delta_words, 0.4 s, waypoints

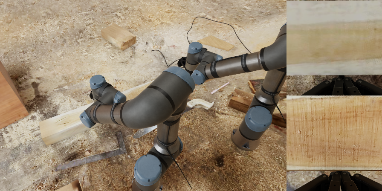R 283 1090 988, 1 100 -2, 89 0 46, 0. L -216 1090 736, 1 100 -2, 89 0 46, 0. Camera 1147, 0 77 64, 100 0 0

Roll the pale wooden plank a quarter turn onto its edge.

R left 4 up 13 away 12 tipnear 1 tipright 1 L left 6 up 15 away 12 tipnear 1 tipright 1 open 1
